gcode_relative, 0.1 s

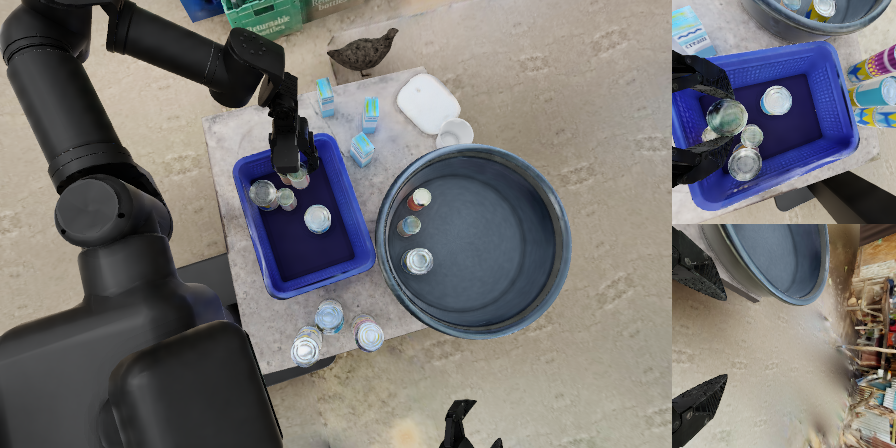R 482 -348 205, 78 19 -59, 25 -97 1, 95. L 225 339 207, -9 -33 -94, -96 27 0, 49. Camera 239 81 1113, 4 11 -99, 95 -30 1

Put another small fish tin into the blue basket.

T2 G91 G1 X-0.8 Y-0.1 Z-1.4 A0.0 B0.0 C0.0 S5.6
